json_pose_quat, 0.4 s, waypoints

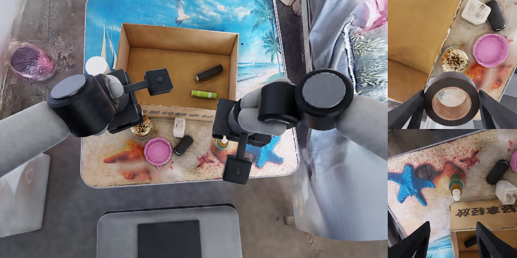R 349 -158 171, 0 0 -100, 26 97 0, 49. L 413 57 147, 4 -16 -99, -96 -27 0, 58. Camera 222 -35 737, 24 -7 -97, -7 -100 5
{"right": {"position": [0.349, -0.158, 0.171], "rotation": [0.000, -0.129, -0.992, -0.001], "gripper": 0.049}, "left": {"position": [0.413, 0.057, 0.147], "rotation": [0.050, 0.794, -0.602, 0.065], "gripper": 0.058}}

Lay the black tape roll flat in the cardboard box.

{"right": {"gripper": 0.050}, "left": {"position": [0.511, 0.011, 0.125], "rotation": [0.054, 0.758, -0.646, 0.070], "gripper": 0.047}}
